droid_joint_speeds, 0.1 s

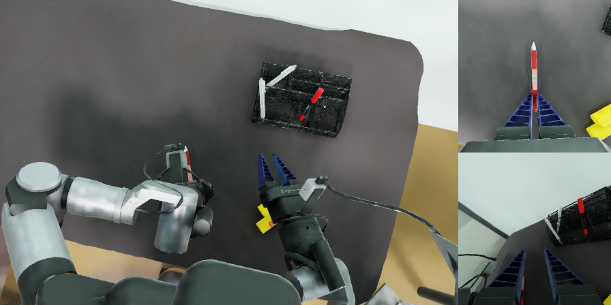R joints 17 -20 25 -126 -31 17 -74, 363 -45 177, 85 49 -17, 29 -72 -63, 39. L joints -45 45 -73 -126 27 91 -22, 270 123 39, 33 6 -94, 37 -93 7, 12. Camera 191 5 1278, 15 3 -99, 22 -98 0

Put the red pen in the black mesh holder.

[0.00, 0.00, 0.00, 0.00, 0.00, 0.00, 0.00, 0.62, -0.01, 0.01, 0.01, -0.02, -0.03, -0.01, -0.01, 1.00]
